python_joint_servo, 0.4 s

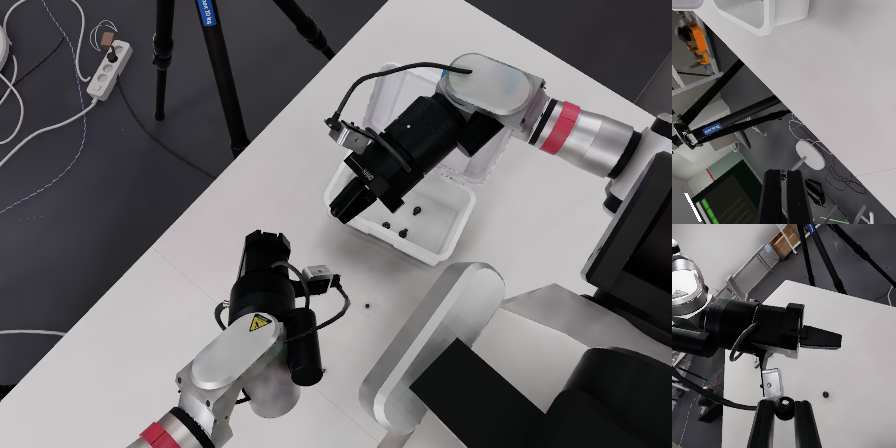R joints -7 -43 0 -98 64 -69 39, 289 -171 272, 20 93 -30, 71 -35 -61, 14. L joints -73 36 -91 -101 -5 47 115, 373 -69 193, 58 -53 -62, -19 65 -74, 3. Camera 151 19 940, 19 -24 -95, -78 -62 0
right.servo_j([-0.128, -0.759, -0.008, -1.713, 1.123, -1.212, 0.673])
right.gripper.move(0.014)
left.servo_j([-1.267, 0.621, -1.583, -1.764, -0.095, 0.820, 2.004])
left.gripper.move(0.003)

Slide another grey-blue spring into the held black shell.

right.gripper.move(0.000)
left.servo_j([-1.310, 0.700, -1.625, -1.931, -0.432, 0.725, 2.224])
left.gripper.move(0.001)
